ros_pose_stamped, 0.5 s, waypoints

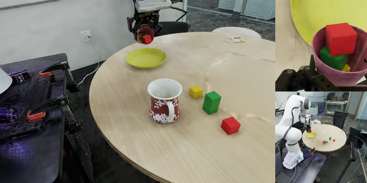R 550 250 86, -5 9 -99, -100 -5 5, 68. Camera 306 -496 375, 20 77 -61, 95 -31 -9
pose: {position: {x: 0.5504, y: 0.2497, z: 0.0858}, orientation: {x: -0.723, y: 0.689, z: 0.051, w: 0.016}}
gripper: {position: 0.0681}

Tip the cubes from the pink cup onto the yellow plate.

pose: {position: {x: 0.5349, y: 0.2351, z: 0.0798}, orientation: {x: -0.709, y: 0.653, z: 0.211, w: 0.162}}
gripper: {position: 0.0283}
